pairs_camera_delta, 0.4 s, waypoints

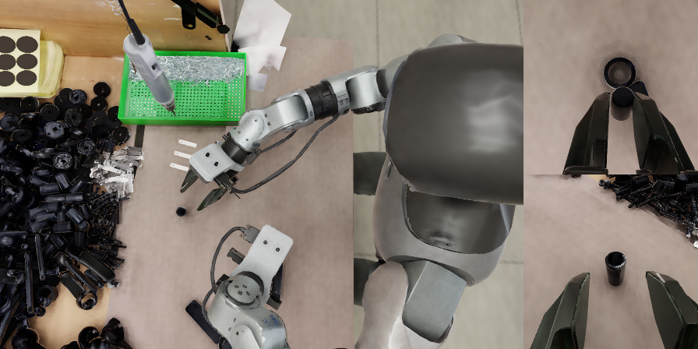R -121 39 716, -67 70 26, -68 -71 18, 38. L 9 148 680, 27 -13 95, 85 49 -17, 16. Camera 756, 0 -24 -97

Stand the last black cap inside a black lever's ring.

R: position x=-2 y=+0 z=-4 rotation rx=-0.4 ry=-0.4 rz=+0.0 grip=+1 | L: position x=-1 y=-1 z=+0 rotation rx=+0.4 ry=-0.4 rz=+0.3 grip=-16
